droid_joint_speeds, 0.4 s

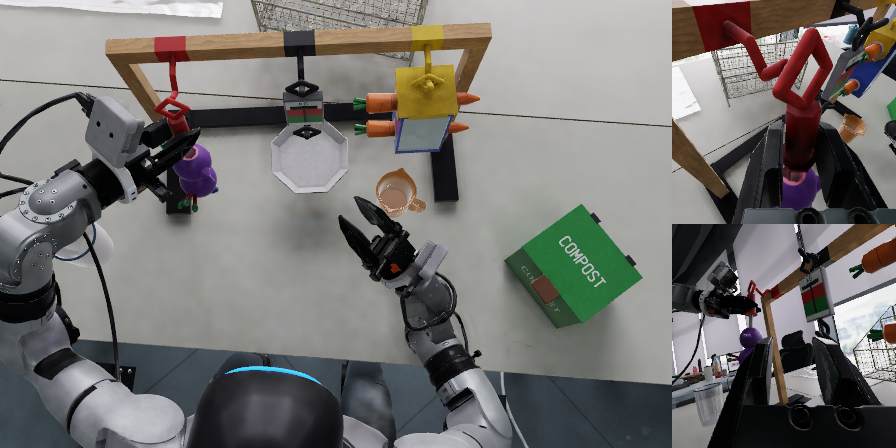R joints -23 -30 37 11 66 -41 43, 295 -44 165, 50 66 56, 86 -48 -20, 28. L joints -50 64 14 -10 -79 73 -10, 348 155 260, 74 -59 -34, -58 -80 13, 18. Camera 86 -43 927, 24 2 -97, 10 -100 0

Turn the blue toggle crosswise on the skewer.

[0.00, 0.00, 0.00, 0.00, 0.00, 0.00, 0.00, 0.65, -0.06, -0.02, -0.12, 0.12, 0.15, -0.09, -0.09, 0.99]
